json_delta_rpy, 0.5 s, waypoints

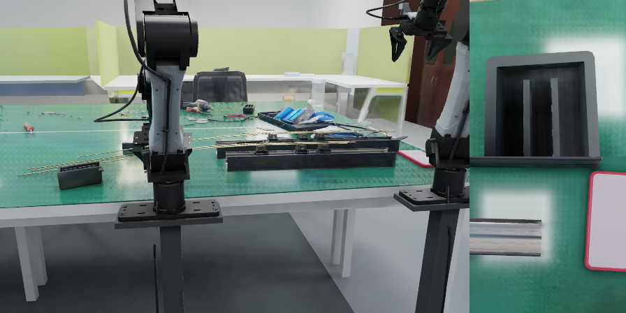R 270 -351 319, 48 -1 -88, 0 -100 1, 98. L 245 326 60, 49 0 -87, -2 -100 -1, 98. Camera -760 284 344, 95 -14 -27, -14 -99 0

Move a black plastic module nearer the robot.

{"right": {"position": {"x": 0.1, "y": 0.1, "z": 0.3}, "rotation": {"roll": 0.0, "pitch": -0.1, "yaw": 0.0}}, "left": {"position": {"x": 0.3, "y": -0.8, "z": -17.8}, "rotation": {"roll": -0.5, "pitch": 0.6, "yaw": 0.3}, "grip": 1.00}}
